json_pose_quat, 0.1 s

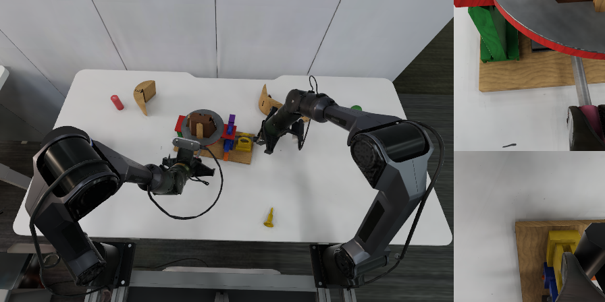R 367 -126 91, 5 32 -95, -98 19 1, 20. L 301 96 53, 62 -17 -77, -24 -97 3, 16. Camera -12 3 765, 44 -2 -90, 0 -100 2
{"right": {"position": [0.367, -0.126, 0.091], "rotation": [0.124, -0.627, 0.761, 0.107], "gripper": 0.020}, "left": {"position": [0.301, 0.096, 0.053], "rotation": [0.054, 0.933, -0.111, 0.337], "gripper": 0.016}}

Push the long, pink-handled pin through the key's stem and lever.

{"right": {"rotation": [0.123, -0.627, 0.762, 0.107], "gripper": 0.000}, "left": {"position": [0.301, 0.096, 0.049], "rotation": [0.050, 0.935, -0.121, 0.331], "gripper": 0.000}}
